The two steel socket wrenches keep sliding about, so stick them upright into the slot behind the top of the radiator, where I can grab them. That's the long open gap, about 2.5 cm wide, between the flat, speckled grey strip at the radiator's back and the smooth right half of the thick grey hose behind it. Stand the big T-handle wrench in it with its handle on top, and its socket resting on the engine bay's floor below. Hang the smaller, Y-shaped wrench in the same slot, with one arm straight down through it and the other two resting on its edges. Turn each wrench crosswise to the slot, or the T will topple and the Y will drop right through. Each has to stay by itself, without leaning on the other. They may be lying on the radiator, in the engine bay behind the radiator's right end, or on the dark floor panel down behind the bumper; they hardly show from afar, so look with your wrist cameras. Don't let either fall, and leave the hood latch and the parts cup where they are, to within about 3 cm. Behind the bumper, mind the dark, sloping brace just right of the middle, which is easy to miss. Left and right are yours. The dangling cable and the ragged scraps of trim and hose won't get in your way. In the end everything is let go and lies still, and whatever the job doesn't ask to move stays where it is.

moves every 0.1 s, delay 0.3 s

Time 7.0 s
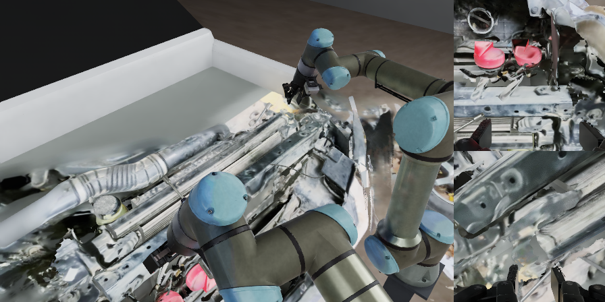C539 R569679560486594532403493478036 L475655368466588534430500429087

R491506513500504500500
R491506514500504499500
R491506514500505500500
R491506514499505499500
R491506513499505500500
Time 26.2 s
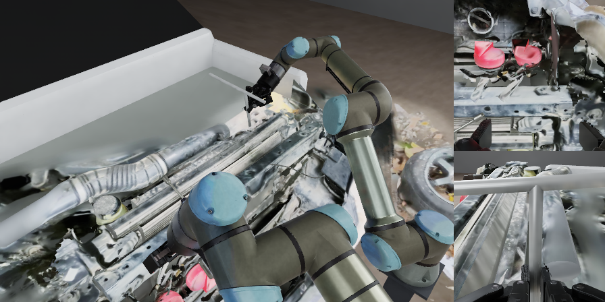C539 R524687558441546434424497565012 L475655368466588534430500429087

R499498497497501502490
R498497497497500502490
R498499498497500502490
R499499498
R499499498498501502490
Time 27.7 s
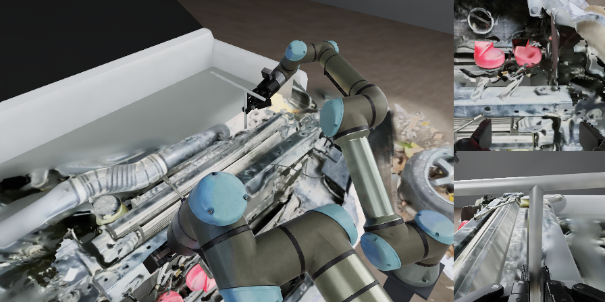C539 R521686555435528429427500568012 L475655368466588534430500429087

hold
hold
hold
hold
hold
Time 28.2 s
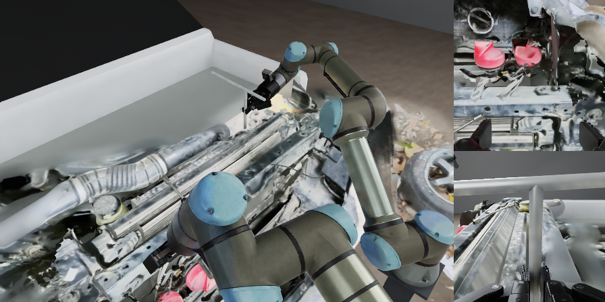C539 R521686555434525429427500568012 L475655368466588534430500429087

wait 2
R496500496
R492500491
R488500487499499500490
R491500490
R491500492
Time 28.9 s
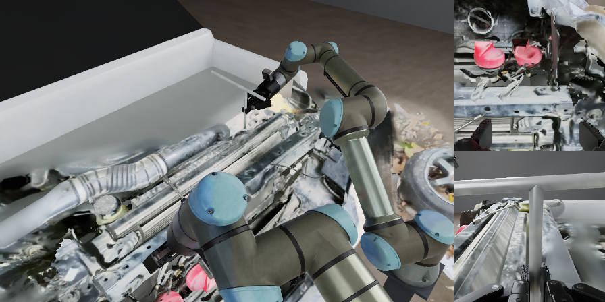C539 R521686554434525429427500568012 L475655368466588534430500429087

R490502491
R487501488499499499490
R487500487
R487500488
R487502488499499499490
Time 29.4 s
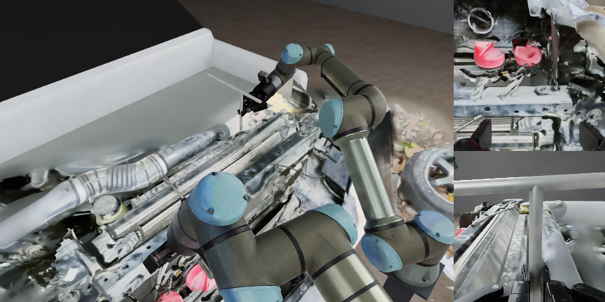C539 R516686550434524429426500568012 L475655368466588534430500429087

R487500488
R487501488
R488502489498500499490
R488500489
R492500492
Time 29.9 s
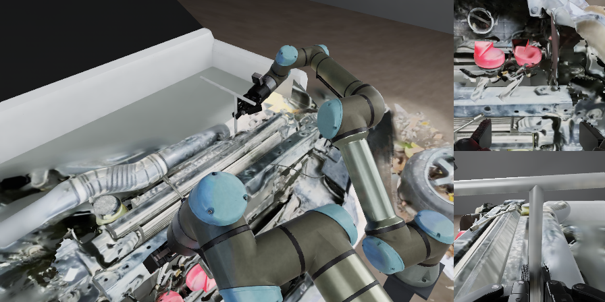C539 R511686544436525427425502567012 L475655368466588534430500429087

R492502492
R493501493499499499490
R491501492
R492501494
R493504494
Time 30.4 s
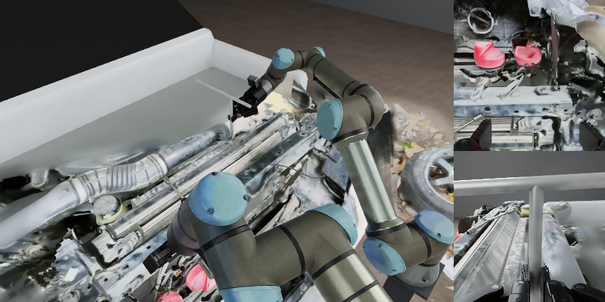C539 R507686540436524427425503567012 L475655368466588534430500429087

R493503495499500499490
R494501495
R494501495
R495501496
R496502496
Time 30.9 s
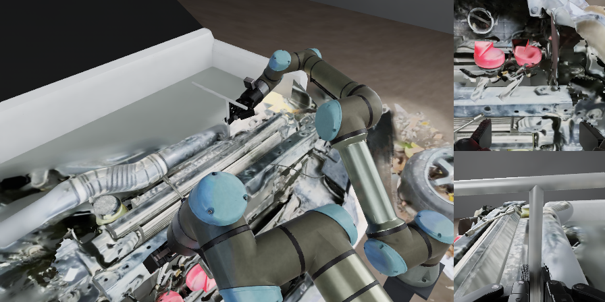C539 R504687538437524426425505566012 L475655368466588534430500429087

R496501497
R497502497499500499490
R497502497
R497502498
R497503498
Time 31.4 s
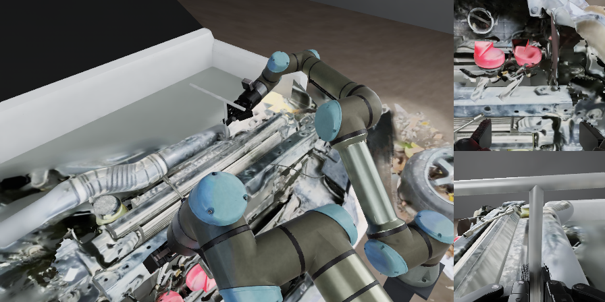C539 R502687536437524426425506566012 L475655368466588534430500429087

R497502498
R497503498
R498501498
R498501499
R499502499
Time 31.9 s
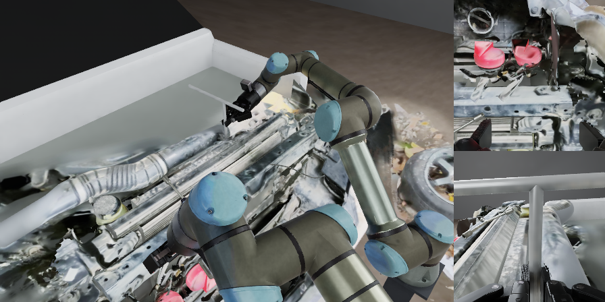C539 R501688536437524426425507566012 L475655368466588534430500429087

R498503499
R498503498
R498502498
R498503498
R498502499499499499490
R498502499
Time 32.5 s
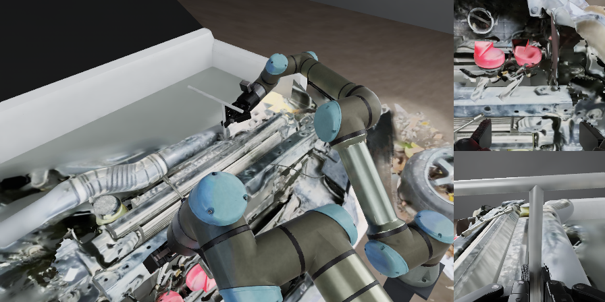C539 R501689535437524426425507566012 L475655368466588534430500429087

hold
R499502499
R499502499
R500502499
hold
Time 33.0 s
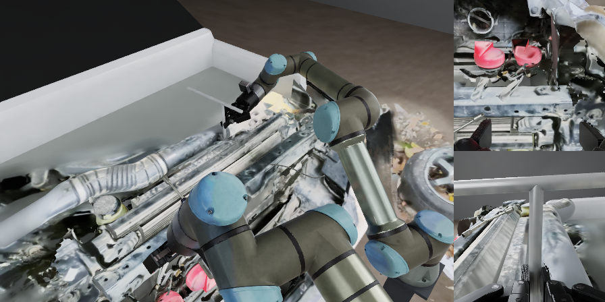C539 R500690535438524425425507565012 L475655368466588534430500429087

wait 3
R500500501501500500522
R500500501500500500522
R500500500500500500522
R500499499500500500512
hold
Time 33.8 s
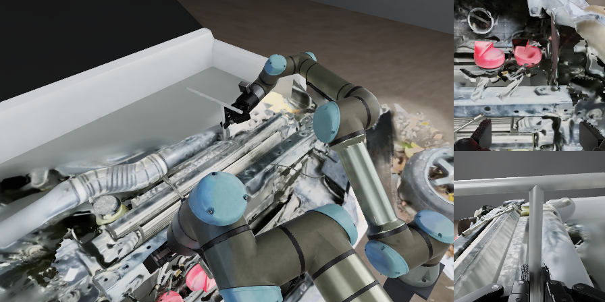C539 R500690535438524425425508565017 L475655368466588534430500429087

hold
hold
hold
hold
hold
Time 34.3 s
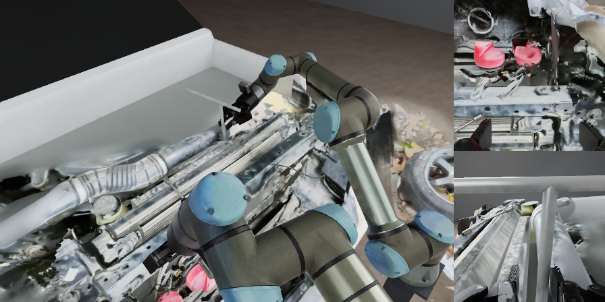C539 R500690535438524425425508565034 L475655368466588534430500429087

hold
R504498504
R508497509
R511496512
R512499512
R512498510
R514498510
R514497510
R514497510
R509499507
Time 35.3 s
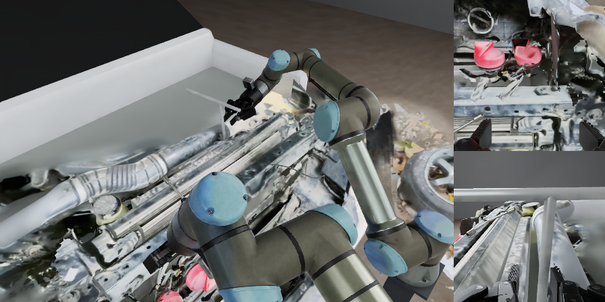C539 R505687539438524426425507565034 L475655368466588534430500429087

R509499506
R509499505
R512498506
R511498505
R511498504
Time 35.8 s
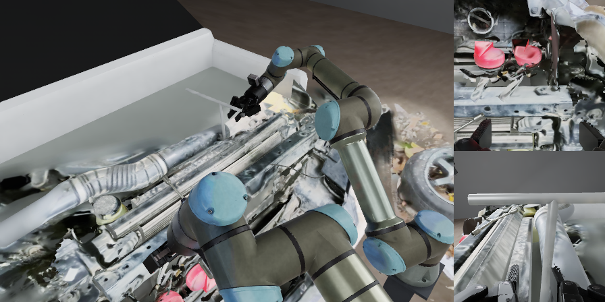C539 R509686542438524426425507565034 L475655368466588534430500429087

R509497504
R509497503
R508497503
R507499503
R505499502
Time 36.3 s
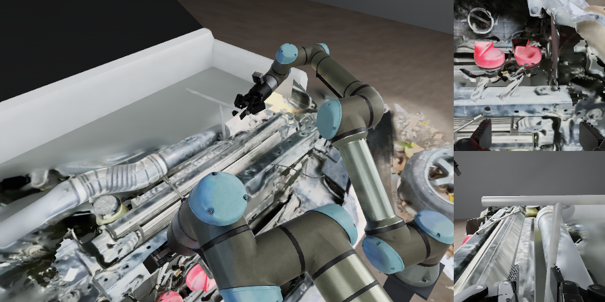C539 R514684544438524426425507565034 L475655368466588534430500429087

R505499502
R505499502
R505498502
R505498501
R505498501
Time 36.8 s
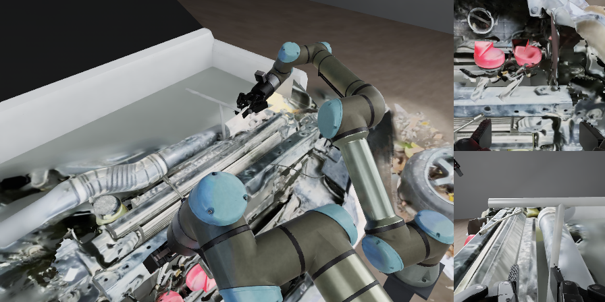C539 R516683545438524426425507565034 L475655368466588534430500429087

R505499501
R504500501
R504500501
R503499501
R504499501
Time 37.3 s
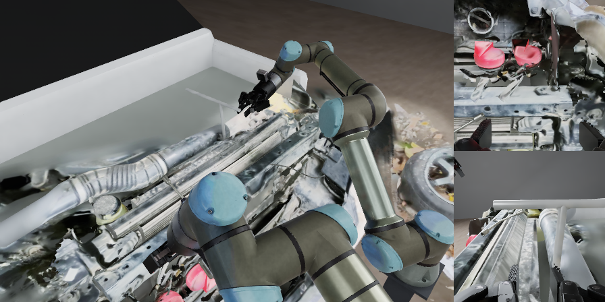C539 R518683545438524426425507565034 L475655368466588534430500429087

R503499501
R504499501
R503499501
R504499501
R504500501
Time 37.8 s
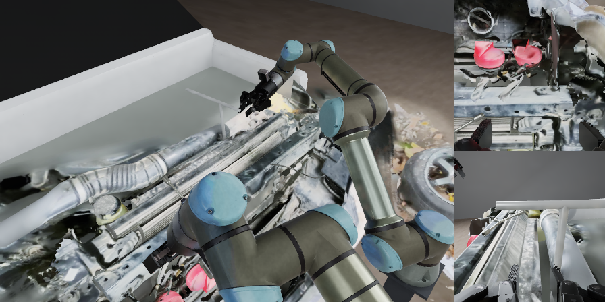C539 R519682545438524425425507565034 L475655368466588534430500429087

R504500501
R503500501
R502500500
hold
hold
